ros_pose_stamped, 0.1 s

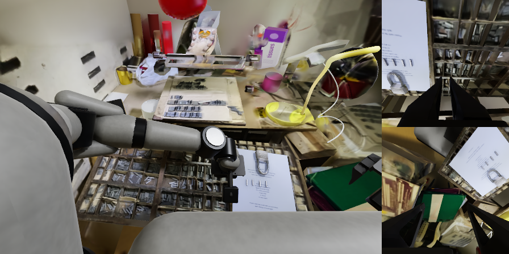R 220 -364 122, 0 -1 -100, 87 49 0, 89. L 363 -49 -23, 21 3 -98, 4 100 4, 16. Base. Camera 64 61 522, 69 0 -72, 0 -100 0
right_pose: {position: {x: 0.2203, y: -0.3641, z: 0.1221}, orientation: {x: 0.504, y: 0.864, z: -0.001, w: 0.003}}
right_gripper: {position: 0.0894}
left_pose: {position: {x: 0.3632, y: -0.0495, z: -0.0225}, orientation: {x: 0.022, y: 0.994, z: 0.017, w: 0.103}}
left_gripper: {position: 0.0163}
base: {forward: 0.0000, left: 0.0000, turn_left: 0.000}

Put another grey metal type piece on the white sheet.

right_pose: {position: {x: 0.2201, y: -0.3644, z: 0.1220}, orientation: {x: 0.504, y: 0.864, z: -0.002, w: 0.003}}
left_pose: {position: {x: 0.3701, y: 0.0033, z: -0.0203}, orientation: {x: 0.001, y: 0.993, z: 0.019, w: 0.114}}
left_gripper: {position: 0.0172}
